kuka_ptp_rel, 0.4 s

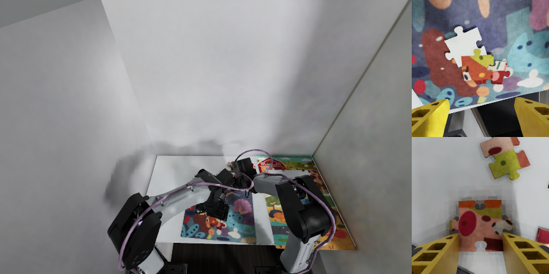R joints 19 103 52 -6 -2 0, 383 -90 16, 49 21 -84, 34 -94 -4, 43. L joints -45 91 64 -60 2 -29, 196 28 81, 1 -6 -100, -26 -96 5, 72. Camera -97 28 821, 71 4 -71, 3 -100 -3

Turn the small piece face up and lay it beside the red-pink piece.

R: PTP_REL {A1 -0.02, A2 0.02, A3 0.05, A4 -0.39, A5 0.04, A6 0.13}
R: GRIP(36.1)
L: PTP_REL {A1 0.01, A2 0.04, A3 0.00, A4 -0.06, A5 -0.06, A6 0.09}
L: GRIP(71.7)
